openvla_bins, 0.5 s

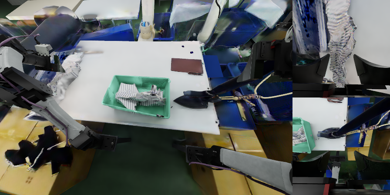R 377 -66 307, 11 -3 99, 99 5 -11, 87. L -630 -194 626, -5 -17 98, 99 9 6, 86. Camera 567, -6 -42 -91

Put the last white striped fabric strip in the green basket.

128 128 128 128 128 128 255 128 128 129 127 129 127 255
